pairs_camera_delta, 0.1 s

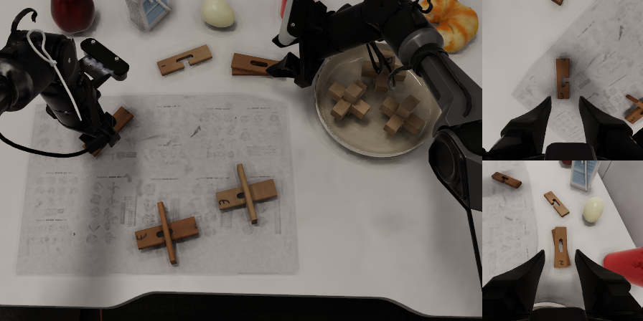R 60 -171 932, -66 13 74, 22 -91 36, 50. L -229 -47 874, 1 35 94, 78 59 -23, 46. Camera 859, 1 -37 -93

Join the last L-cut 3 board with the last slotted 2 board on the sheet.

R: rotation rx=+0.1 ry=+0.0 rz=+0.1 grip=-1 | L: position x=-4 y=+0 z=+3 rotation rx=-0.9 ry=-0.9 rz=+0.0 grip=+1
